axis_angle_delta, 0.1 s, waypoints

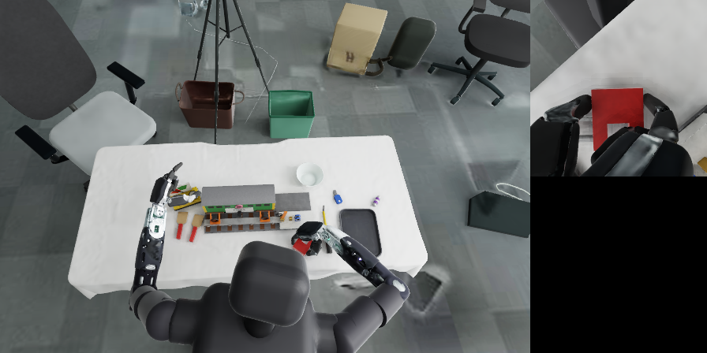R 291 -145 31, -29 19 -94, 55 83 0, 55, tips 17 4 126, 21 86 147, 6 39 86, -11 34 83, -29 33 81. L 457 279 247, 73 -66 -19, 64 56 52, 97, tips -35 -22 121, -43 99 140, -11 34 85, 6 36 82, 22 39 80. Camera -10 -12 1197, 46 2 -89, 7 -100 2

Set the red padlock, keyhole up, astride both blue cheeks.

right position: -0.6 -0.4 0.0; rotation: -0.01 -0.01 1.00 17.4; gripper: 0.8; index: 0.0 -0.1 0.0
